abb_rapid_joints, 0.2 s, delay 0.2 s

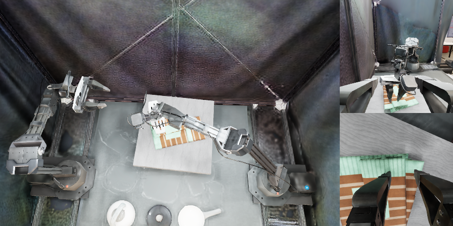R joints -23 46 -50 -4 81 -41, 248 87 128, 14 20 -97, 94 29 20, 33. L joints 95 -13 32 -87 99 109, 260 273 348, -9 -100 1, -100 9 2, 60. Camera -211 2 1234, 42 1 -91, 3 -100 0
T_ROB_R: MoveAbsJ [-23.1,45.6,-50.5,-4.1,81.1,-40.6], vmax, fine, tool0;
T_ROB_R: g_MoveTo 33.3;
T_ROB_L: MoveAbsJ [95.0,-12.5,32.0,-86.7,98.7,109.5], vmax, fine, tool0;
T_ROB_L: g_MoveTo 60.5;

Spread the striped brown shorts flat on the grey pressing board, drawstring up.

T_ROB_R: MoveAbsJ [-23.2,45.7,-50.1,-4.1,81.1,-40.8], vmax, fine, tool0;
T_ROB_R: g_MoveTo 34.0;
